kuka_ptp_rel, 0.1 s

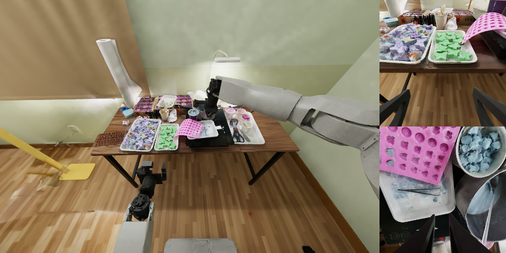R joints -84 -26 92 69 -9 -41 68, 738 -50 174, 14 10 -99, 99 -1 14, 20. L joints -30 3 3 -127 4 26 -1, 455 248 74, 95 2 -32, 1 -100 0, 89. Torso joints -345. Camera 158 62 670, 69 0 -72, 0 -100 -1

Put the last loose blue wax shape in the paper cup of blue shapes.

R: PTP_REL {A1 0.73, A2 -0.14, A3 0.10, A4 -0.15, A5 0.38, A6 0.28, A7 -0.33}
R: GRIP(21.0)
